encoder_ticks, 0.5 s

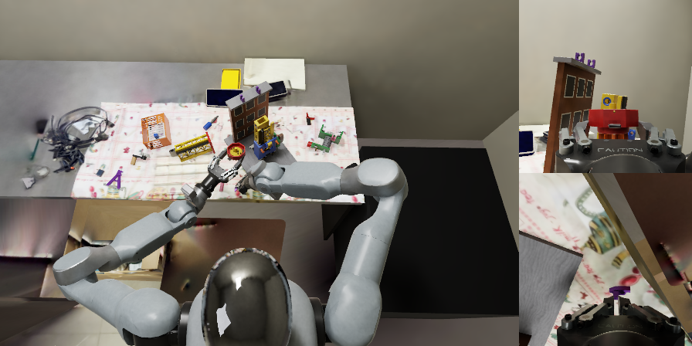R joints 35 65 -91 95 -76 28 -15, 509 62 24, 28 42 -86, -82 57 1, 7. L joints 17 -36 48 -98 -64 -29 -4, 575 56 172, 76 -64 10, -65 -75 12, 65. Camera -1 -19 1221, 43 -1 -90, -2 -100 0
2442,2792,1012,3129,1180,2364,1882,7,2245,1636,2589,931,1318,1713,1999,65

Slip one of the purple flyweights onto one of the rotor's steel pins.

2515,2714,1045,3245,1326,2350,1745,0,2245,1636,2589,931,1318,1714,1999,23
